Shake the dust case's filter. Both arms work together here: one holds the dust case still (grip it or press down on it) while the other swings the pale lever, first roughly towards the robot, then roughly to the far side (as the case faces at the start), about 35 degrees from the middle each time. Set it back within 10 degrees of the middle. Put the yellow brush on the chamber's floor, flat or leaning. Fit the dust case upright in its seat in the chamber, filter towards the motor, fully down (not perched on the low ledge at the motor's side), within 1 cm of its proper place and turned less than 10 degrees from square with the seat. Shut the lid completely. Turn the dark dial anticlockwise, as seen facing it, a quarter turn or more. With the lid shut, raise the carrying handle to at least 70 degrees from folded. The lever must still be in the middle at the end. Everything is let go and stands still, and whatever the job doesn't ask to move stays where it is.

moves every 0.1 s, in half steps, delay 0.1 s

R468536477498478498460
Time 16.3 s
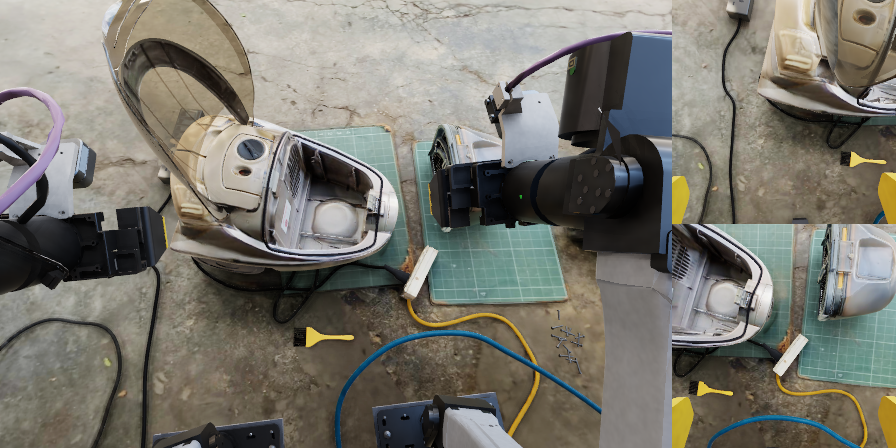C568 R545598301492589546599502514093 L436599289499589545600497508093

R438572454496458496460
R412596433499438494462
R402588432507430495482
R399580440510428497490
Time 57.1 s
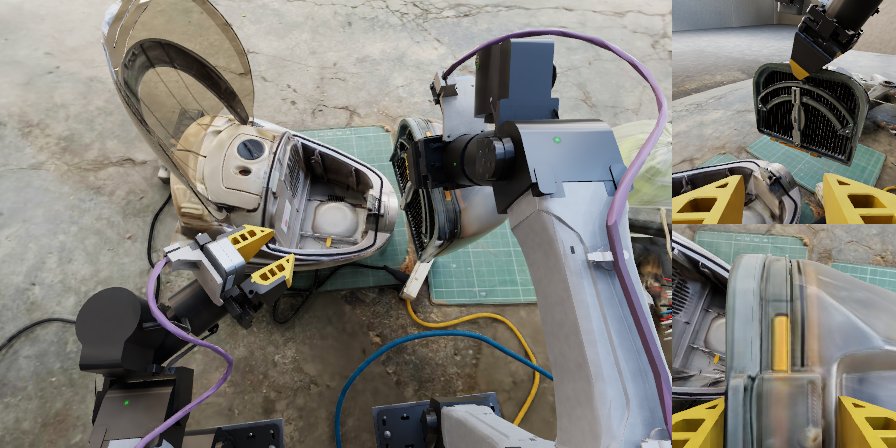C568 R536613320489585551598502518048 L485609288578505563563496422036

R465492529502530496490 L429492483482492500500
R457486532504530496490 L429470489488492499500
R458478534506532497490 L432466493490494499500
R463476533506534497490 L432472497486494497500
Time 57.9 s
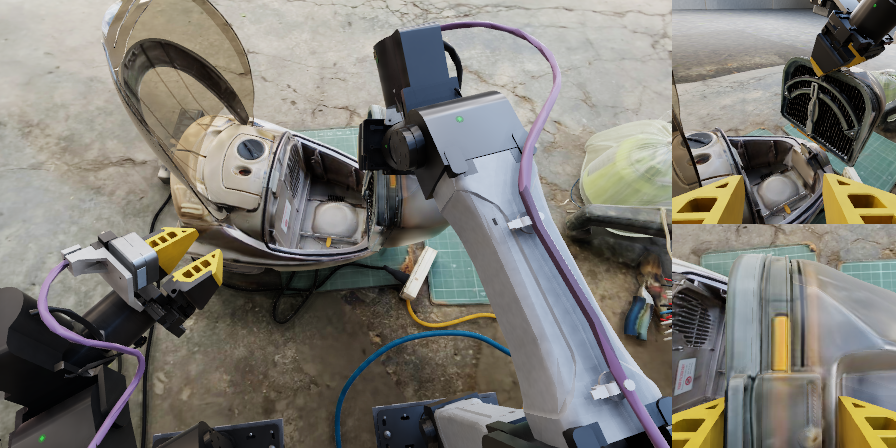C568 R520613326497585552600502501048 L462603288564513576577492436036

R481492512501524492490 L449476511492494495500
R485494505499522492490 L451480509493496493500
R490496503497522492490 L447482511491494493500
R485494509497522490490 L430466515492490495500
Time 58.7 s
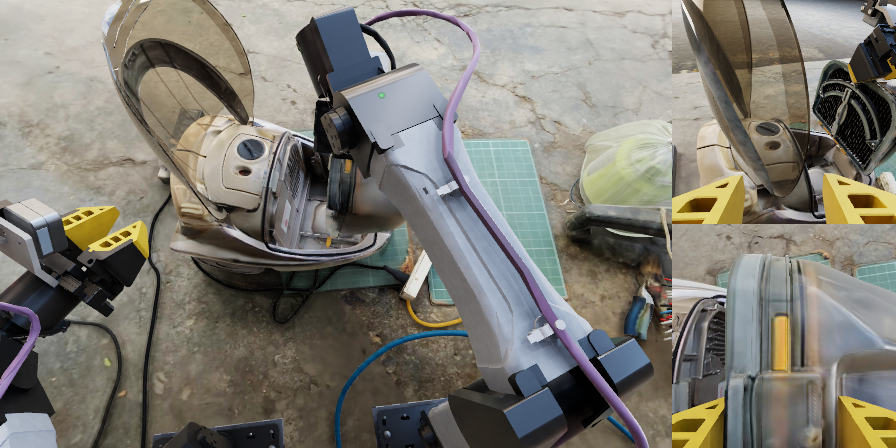C568 R506612331501584554599505491048 L441596294549519585587489452036

R496500500497512488490 L444476515495492493500
R496502498497512488490 L442480514493490493500
R494502497495512485490 L432482517491486493500
R488502503497512486490 L415476524491482493500
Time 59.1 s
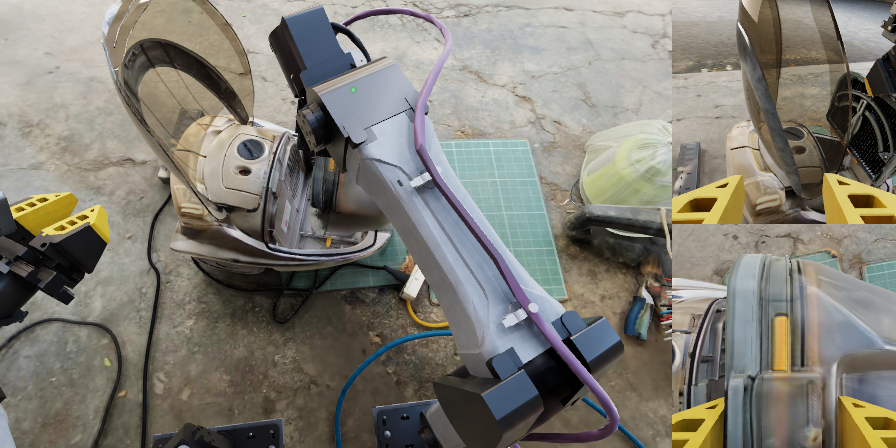C568 R501612332501584553599505490048 L431591297543520588590488458036

R494502499497510486490 L434486518493486493500
R488504499495510485490 L461498510493492491500
R482504500495510485490 L483506504493498491500
R478508504497512486490 L487504505495500491500
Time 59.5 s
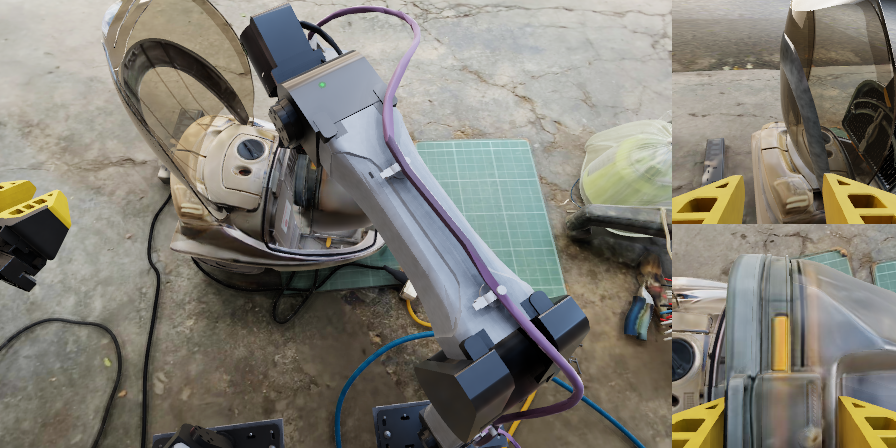C568 R493612333501585553599505489048 L423588299537522590593488465036

R478516500497510486490 L487504505495500491500
R492522495496510483490 L487504505497500492500
R504524496496512483490 L492504503497500492500
R518516498498512484490
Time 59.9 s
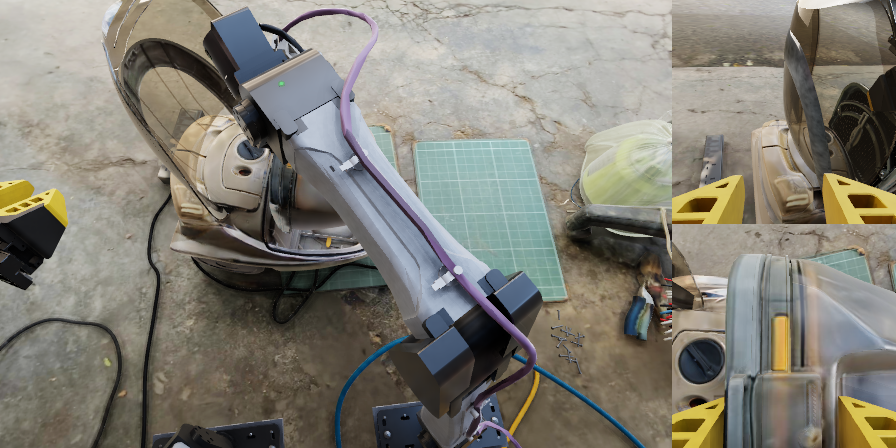C568 R486615334500585553599506490048 L421588299536523590593486466036

R518514498500512484490
R516514500500510484490
R512518499500510484490
R514518501500508484490
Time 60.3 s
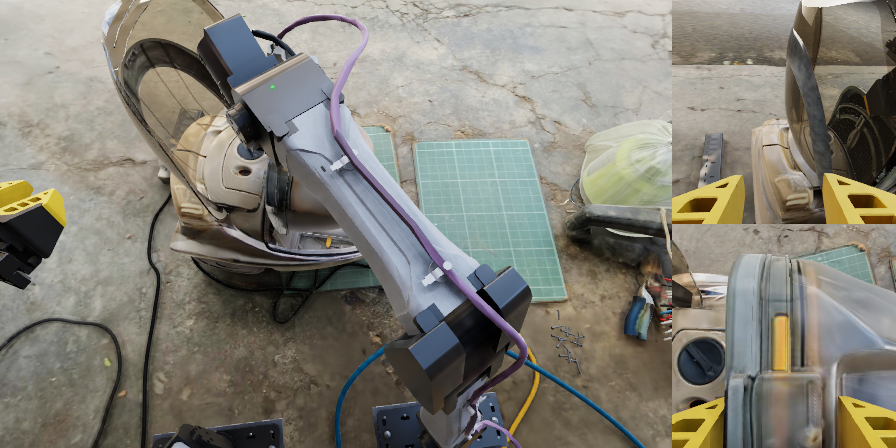C568 R485616334501585553599505489048 L421588299536523590593485466036

R514518501500508484490
R514518503500508484490
R512522505499510486490
R510524505499508486490
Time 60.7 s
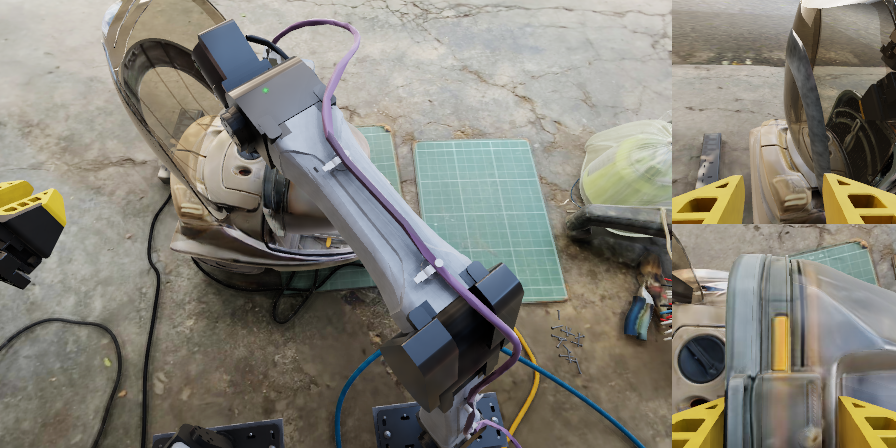C568 R484618333502585552599505489048 L421588299537523590593484466036

R514518505501508486490
R516510504501508486490
R520510502501508486490
R520510502501508486490
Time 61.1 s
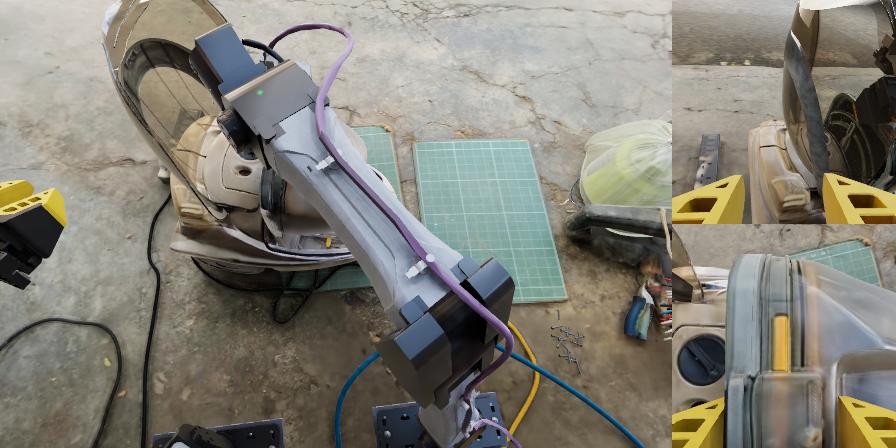C568 R483619334502586552599504488048 L421588299537522590593484466036

R520510502501508486490
R520510502501508486490
R518510502501508486490
R516510502499506488490
R514506497499504492490
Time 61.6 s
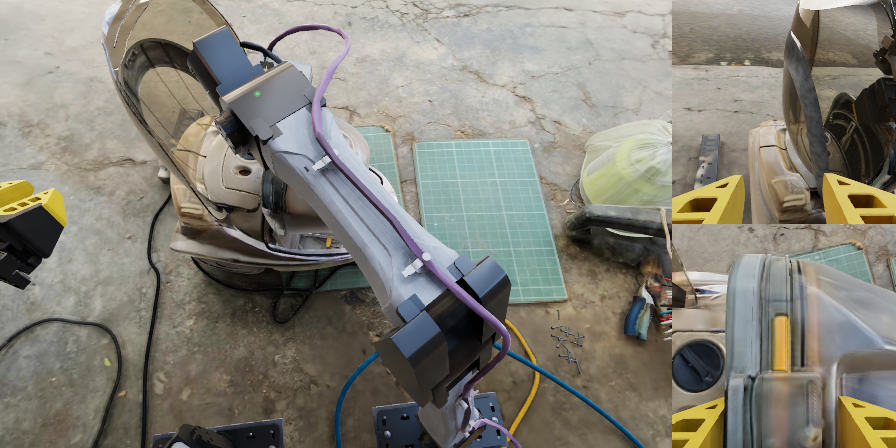C568 R483620335506585553599502486048 L421588299537522590593484466036

R511500495499502494490
R509496493
R507498493
R505498492
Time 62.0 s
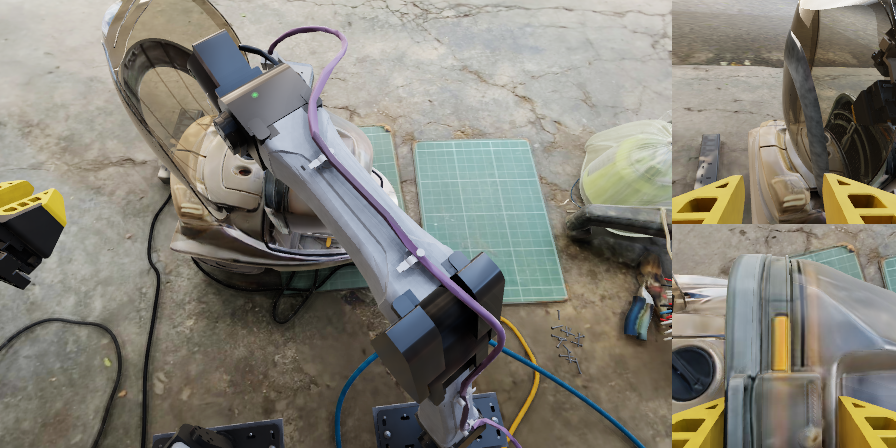C568 R484621335509584553599499485048 L421588299537522590593484466036

R503496494
R500496496
R500496498
R498494500
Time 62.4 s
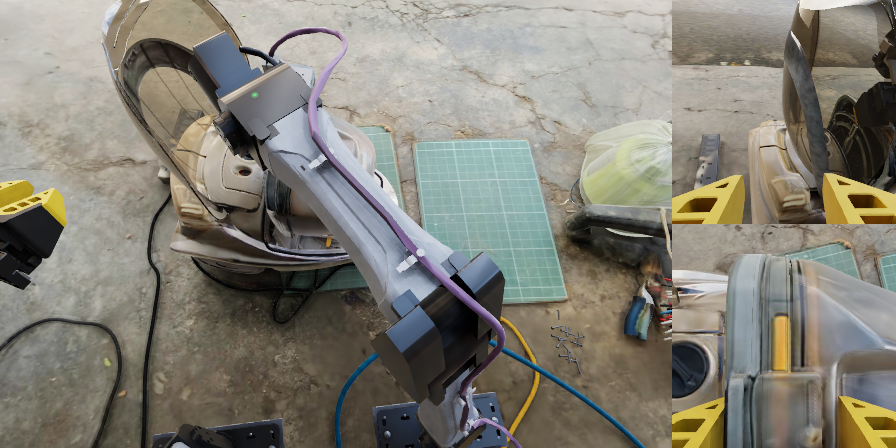C568 R485621334510585552599498485048 L421588299537522590593484466036

R498494500
R498494500
R496498504
R491502505
R489504505
R487510507
R485514509
R487516511
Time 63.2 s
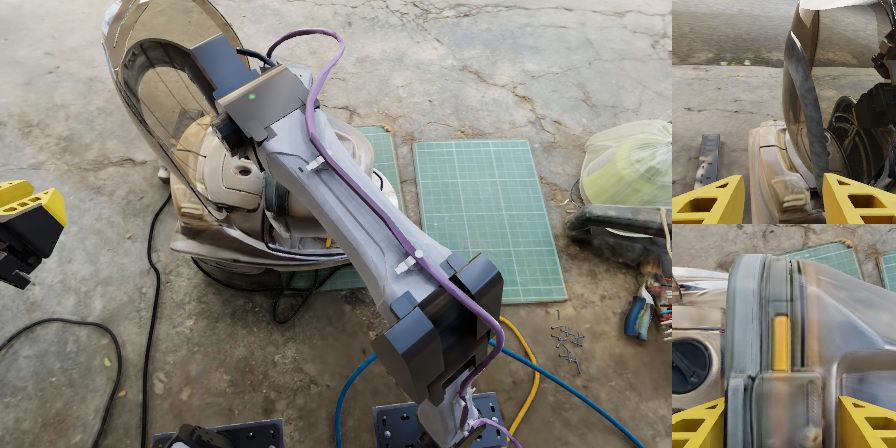C568 R484621334510585552599498485048 L421588299537522590593484466036

R489522513
R489526513
R489526513
R491532513
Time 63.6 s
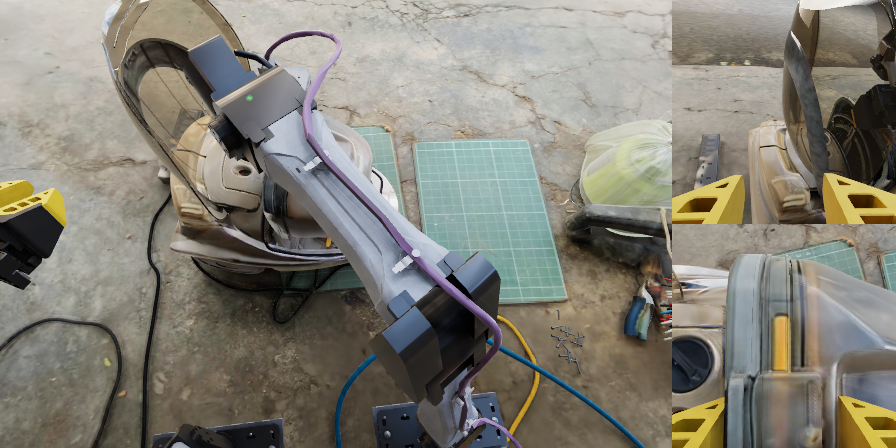C568 R484622334510585552599498485048 L421588299537522590593484466036

R491538513
R493540511
R495540510
R495540510
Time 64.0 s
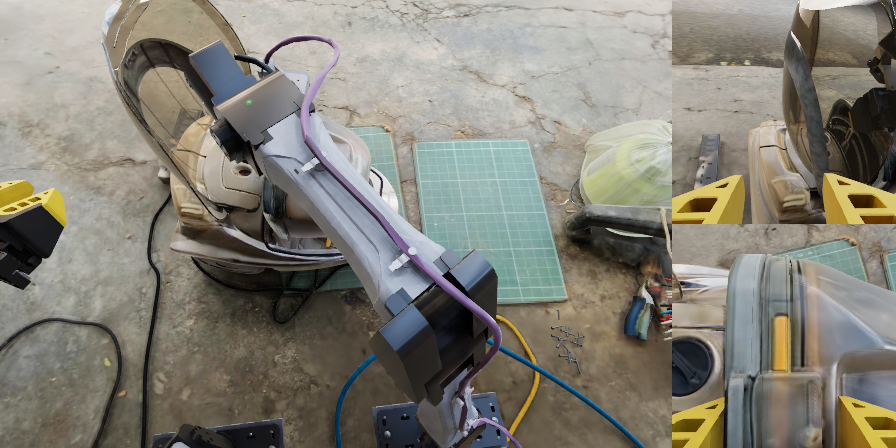C568 R483624334510585552599498485048 L421588299537522590593484466036

R497536510
R497532510
R499528510
R499526510504500504490
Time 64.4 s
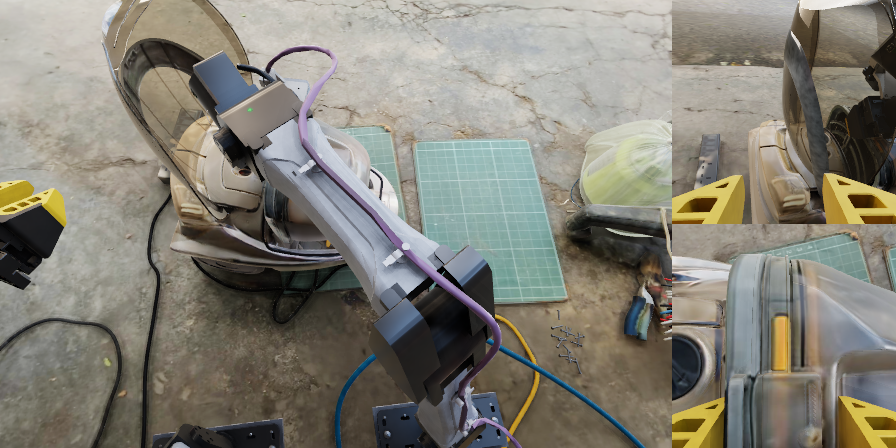C568 R483628334510585551599497485048 L421588299537522590593484466036

R503524508
R503518508504500504490
R505512509505500507490
R505510509505500507490
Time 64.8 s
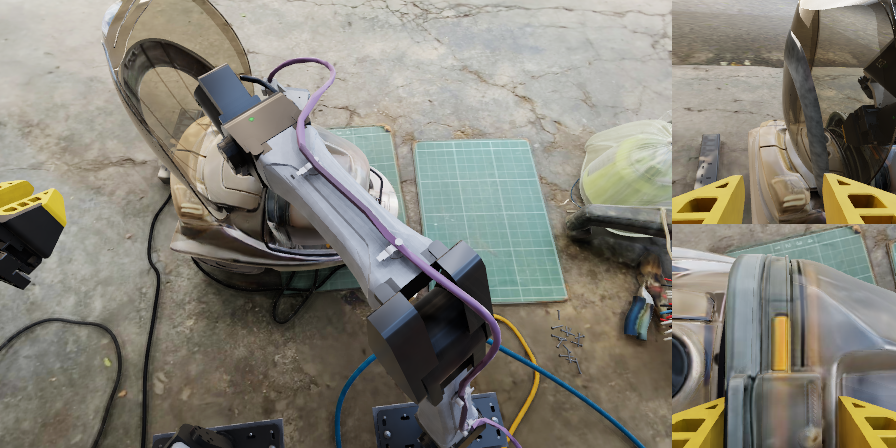C568 R483632334511586550599496485048 L421588299537522590593484466036

R507508507505500507490
R507502507505500507490
R509500507507500509490
R509498507507500509490
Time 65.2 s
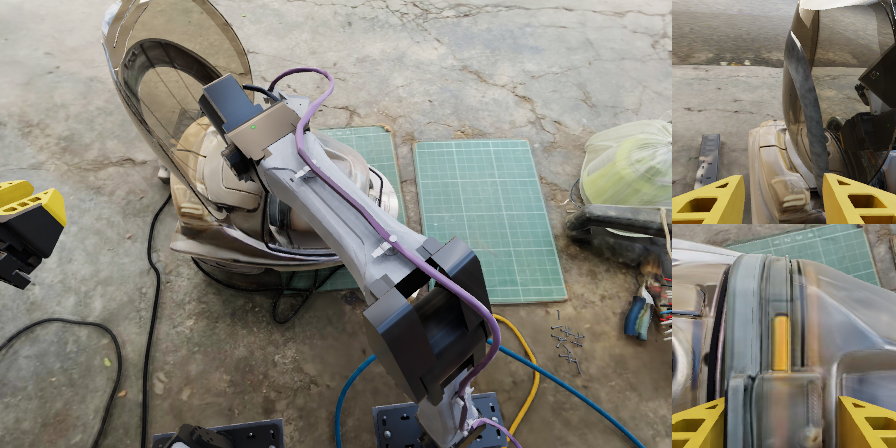C568 R483636334511586550599496485048 L421588299537522590593484466036

R510496505507500509490
R509490507507500509490
R511488507509500511490
R511486507509500511490
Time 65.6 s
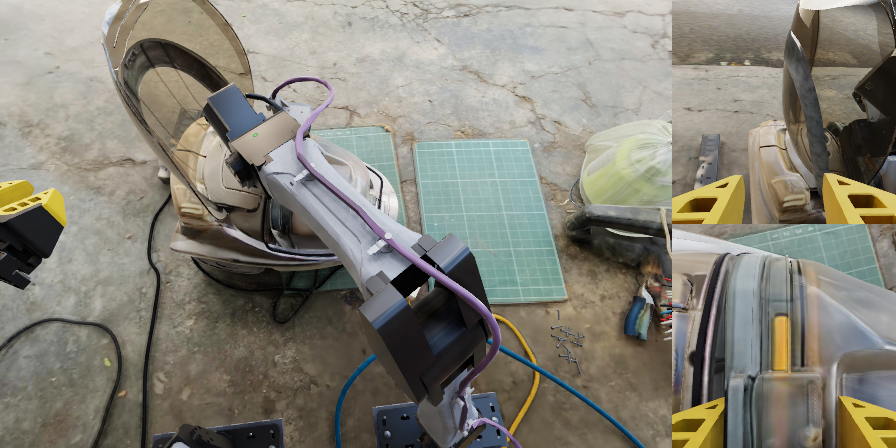C568 R484640333512586549599495485048 L421588299537522590593484466036

R513488507507500511490
R513488507507500511490
R513488509507500511490
R512490505507498511490
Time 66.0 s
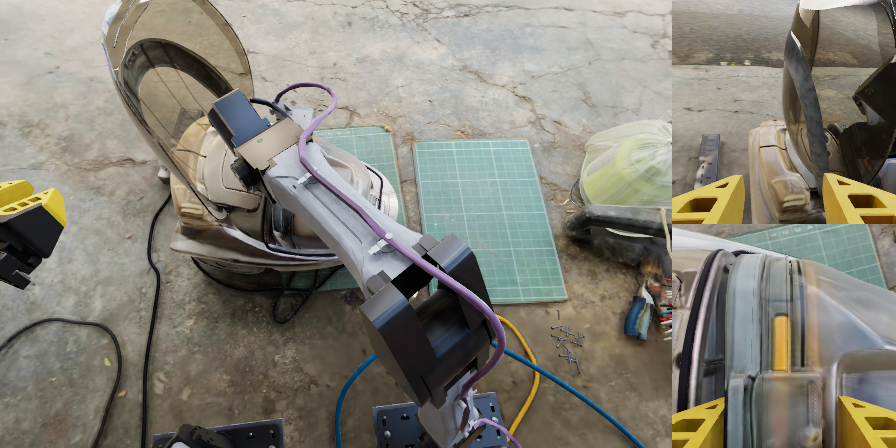C568 R485642333511586550599496485048 L421588299537522590593484466036

R512492505507498511490
R509490507507498511490
R509490507507498511490
R509494507505498511490
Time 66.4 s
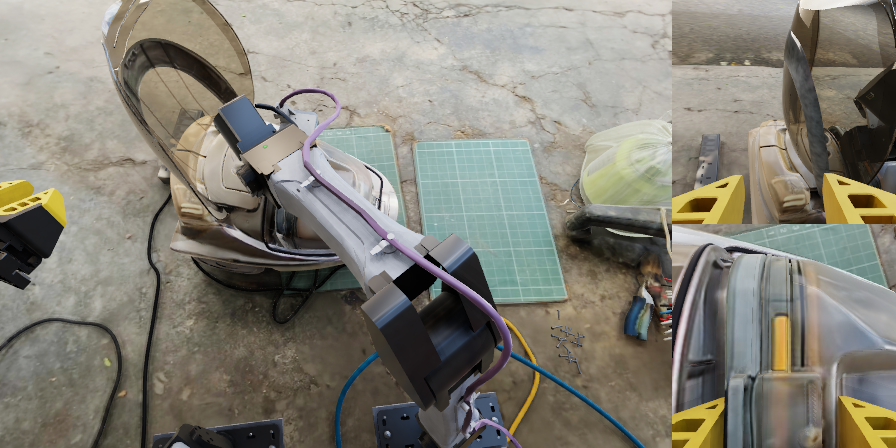C568 R485644333511586550599496484048 L421588299537522590593484466036

R509496507505498509490
R511502507503498508490
R512508505503498506490
R512510505503498506490
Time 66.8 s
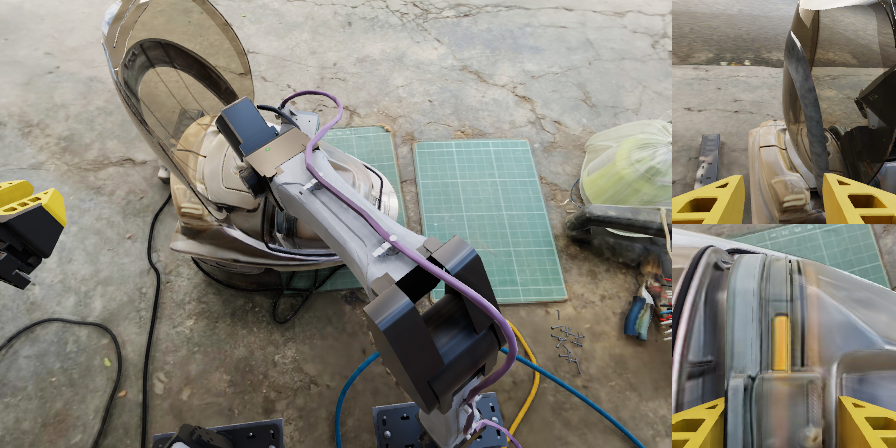C568 R485644333510585551599498484048 L421588299537522590593484466036

R514516505501498506490
R516520506
R516524506
R516528504
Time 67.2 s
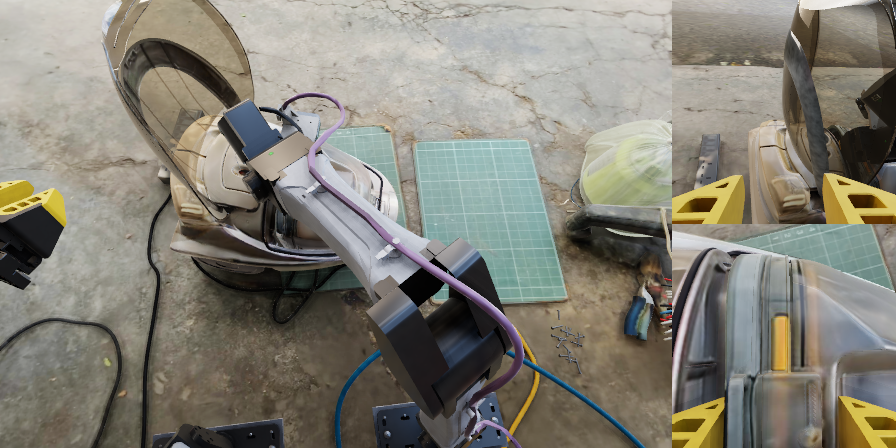C568 R485644333509584553599500484048 L421588299537522590593484466036

R516534504
R516536502
R518542502
R518548498494496497490
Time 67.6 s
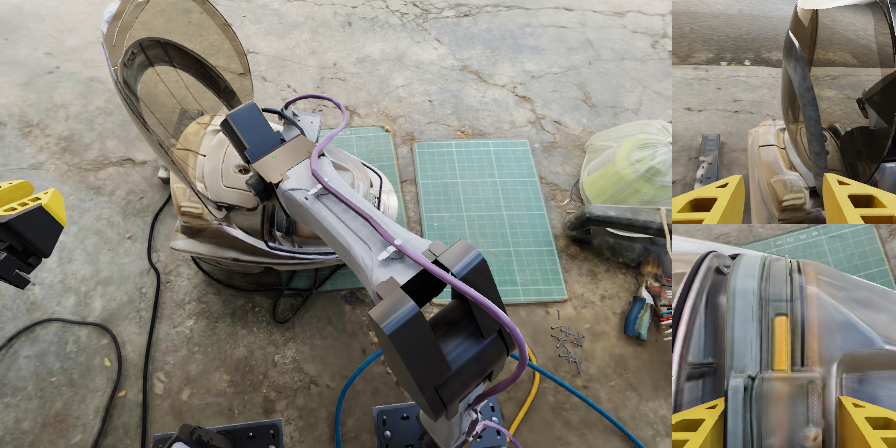C568 R485644334507583555599502484048 L421588299537522590593484466036

R500500500500500500490
R500500500
hold
R504500504
